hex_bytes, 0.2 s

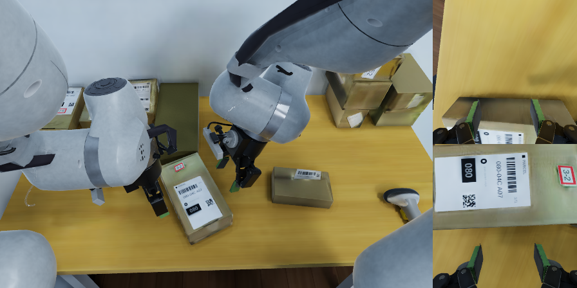R 34 657 445, -37 91 -16, -43 -1 90, 73. L -133 653 370, 11 99 -6, -43 10 90, 71. Camera 716, 1 76 65, 100 -1 0

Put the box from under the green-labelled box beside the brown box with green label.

7F77F788F8008008002D27E081188E80F80280931B
